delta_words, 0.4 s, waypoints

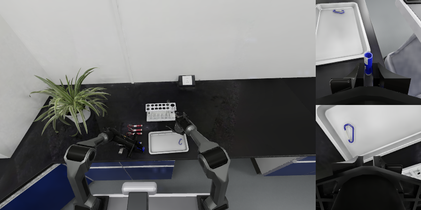R 105 843 460, -3 97 26, -94 -11 31, 18. L -131 875 351, 74 65 -16, -16 -6 -99, 12. Camera 921, -2 77 63, 100 3 0

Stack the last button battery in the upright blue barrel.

R right 172 down 27 near 12 tipaway 3 cw 22 tipright 5 open 1 L right 0 tipaway 0 close 12
